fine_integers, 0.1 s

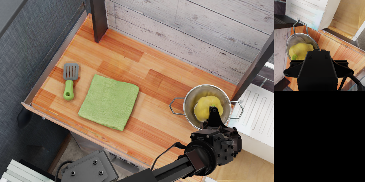R 294 -124 55, 39 17 -91, -84 -34 -42, 7. Camera 64 -88 766, 32 16 -93, 46 -89 0
29408,-12369,5526,-22885,15330,-3297,658

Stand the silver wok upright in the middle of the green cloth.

29475,-12165,5732,-23050,15096,-3339,0
